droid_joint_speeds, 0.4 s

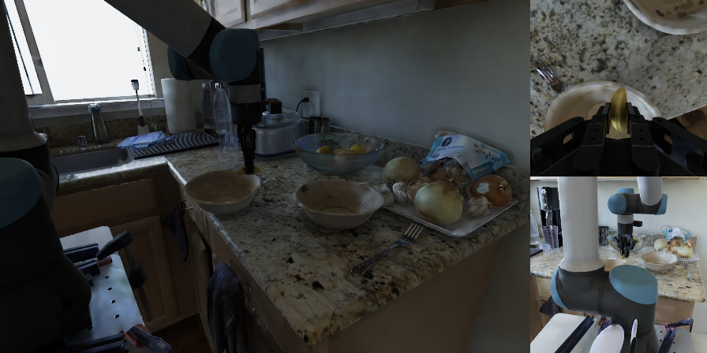R joints -184 -86 122 -126 -90 25, 457 103 119, 0 0 -100, -48 -88 0, 18. Camera 108 -482 350, 52 77 -36, 82 -57 -4

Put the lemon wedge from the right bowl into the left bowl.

[0.21, -0.09, 0.16, -0.08, 0.00, -0.20, 0.79]
